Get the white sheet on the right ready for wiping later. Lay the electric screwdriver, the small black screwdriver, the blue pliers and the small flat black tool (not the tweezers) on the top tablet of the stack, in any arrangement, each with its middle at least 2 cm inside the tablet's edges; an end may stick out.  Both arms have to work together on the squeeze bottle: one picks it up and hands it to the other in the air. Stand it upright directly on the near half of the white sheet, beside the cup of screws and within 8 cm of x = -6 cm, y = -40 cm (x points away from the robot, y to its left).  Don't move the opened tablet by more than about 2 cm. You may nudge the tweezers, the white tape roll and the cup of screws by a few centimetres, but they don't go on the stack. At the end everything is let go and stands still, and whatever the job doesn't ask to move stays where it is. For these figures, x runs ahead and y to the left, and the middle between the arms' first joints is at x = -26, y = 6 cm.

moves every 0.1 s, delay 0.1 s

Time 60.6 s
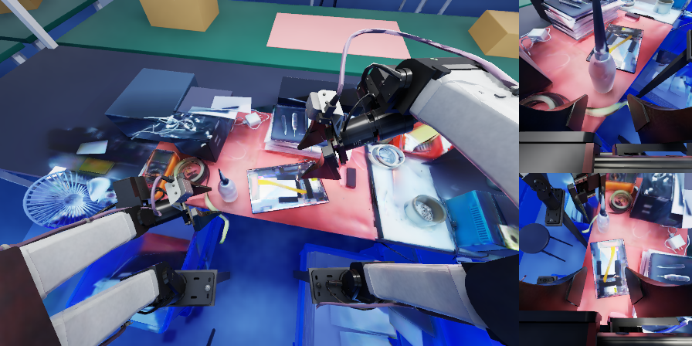C561 R523590308416554498499501600077 L468628298586525545547496412082

L514505521502497501500
L512502523503497501500
L509498521504497501500
L506496520505496501500
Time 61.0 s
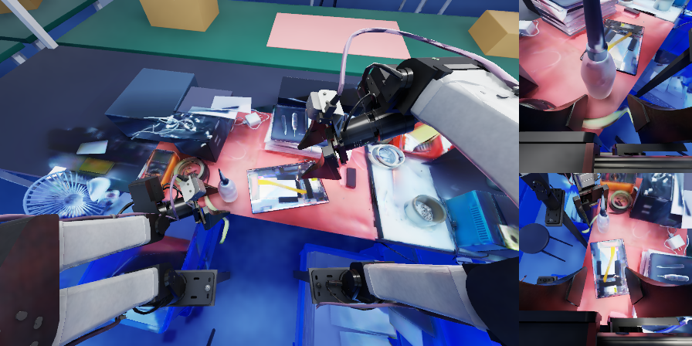C561 R523589308416554498499501600077 L472632300586526544547494412082

L506495517505497501500
L507497514503498501500
L508497513503498501500
L506497512503498501500
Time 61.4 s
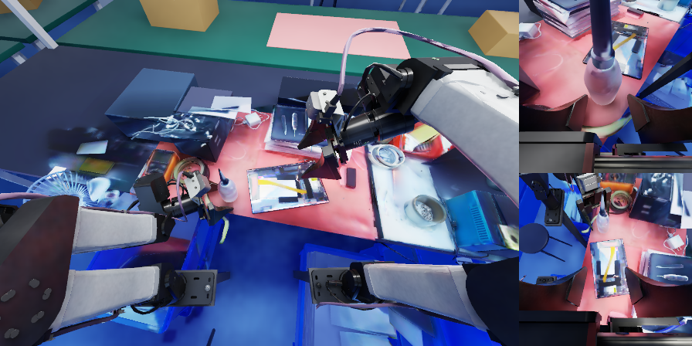C561 R523589308416554499499501600077 L474633303585526545548495412082

L506498512503498501500
L506498511503498500500
L505498509502498500500
L503497508
